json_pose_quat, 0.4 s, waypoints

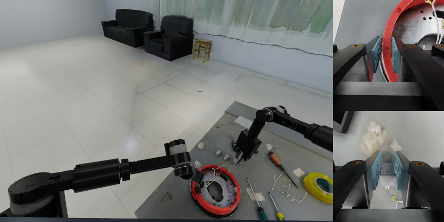R 586 -429 34, 2 -3 -100, -91 -41 -1, 18. L 471 -159 76, 42 -31 -85, -55 -84 3, 15. Base. Camera 103 -1 793, 77 0 -64, 1 -100 1
{"right": {"position": [0.586, -0.429, 0.034], "rotation": [0.007, 0.840, -0.543, 0.018], "gripper": 0.018}, "left": {"position": [0.471, -0.159, 0.076], "rotation": [0.092, 0.924, -0.271, 0.255], "gripper": 0.015}, "base": [0.000, 0.000, 0.000]}

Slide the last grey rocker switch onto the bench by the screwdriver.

{"right": {"position": [0.586, -0.429, 0.025], "gripper": 0.014}, "left": {"rotation": [0.094, 0.925, -0.268, 0.254], "gripper": 0.007}}
